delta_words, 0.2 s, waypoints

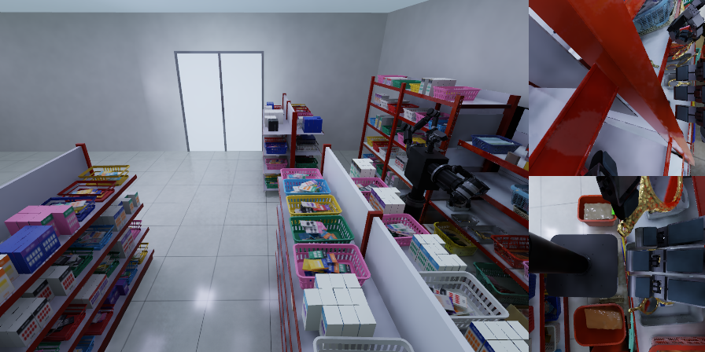R 1741 1087 1968, -47 84 26, -59 -53 61, 11, tips -111 -70 127, -96 -96 122, -64 -102 118, -42 -121 111. L 1762 839 2493, 94 34 -8, -19 30 -94, 114, tips -112 41 144, -161 175 130, -136 196 130, -109 215 121. Camera 1437, 0 43 90, 100 0 0

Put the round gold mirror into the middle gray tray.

R down 45 near 16 cw 12 tipleft 2 close 1t500500500i500500500m500500500r500500500 L right 0t500500500i501499500m500500500r500499500
